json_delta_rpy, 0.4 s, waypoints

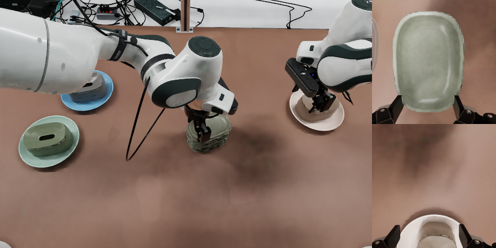R 491 -385 131, 0 0 -100, 92 39 0, 88. L 402 -34 84, -1 0 -100, -92 -39 0, 76. Camera 0 0 802, 51 0 -86, 1 -100 1

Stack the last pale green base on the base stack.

{"left": {"position": {"x": -2.4, "y": 1.4, "z": 1.3}, "rotation": {"roll": 0.1, "pitch": 0.1, "yaw": -0.1}, "grip": 0.46}}
